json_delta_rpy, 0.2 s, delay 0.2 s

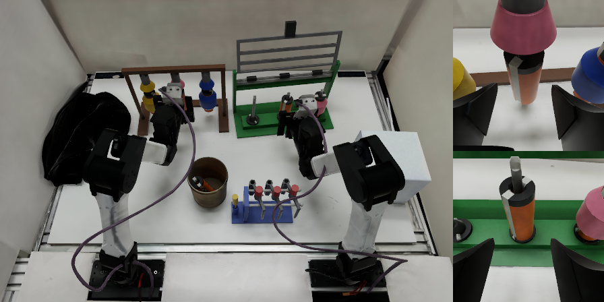R 481 -185 95, 98 12 -16, 13 -99 -1, 68. L 531 190 112, 99 -6 -10, -6 -100 0, 69. Camera -178 14 954, 52 1 -85, 0 -100 -2

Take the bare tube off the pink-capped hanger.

{"left": {"position": {"x": 5.0, "y": 0.3, "z": -0.7}, "grip": 0.81}}
